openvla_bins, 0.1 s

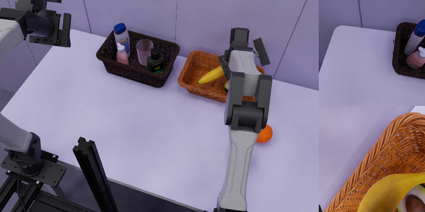R 241 -135 1195, 22 -1 97, 33 94 -6, 35. L -328 -201 1046, 13 -14 98, 98 15 -11, 72. Camera 982, -1 -59 -81

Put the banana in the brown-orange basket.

128 131 131 128 128 128 0 128 128 128 128 128 128 255
